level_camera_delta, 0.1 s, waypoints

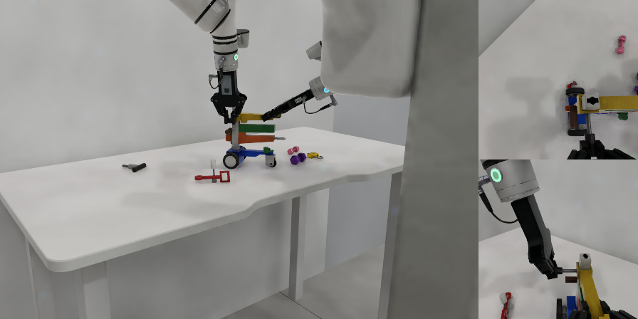R 75 178 1130, -84 49 23, 26 -1 97, 18. L -23 181 1094, 6 96 27, 97 2 -26, 13. Camera 318, 0 26 97, 100 0 0

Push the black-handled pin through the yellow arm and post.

R500500500499500501482 L501500501500500500487
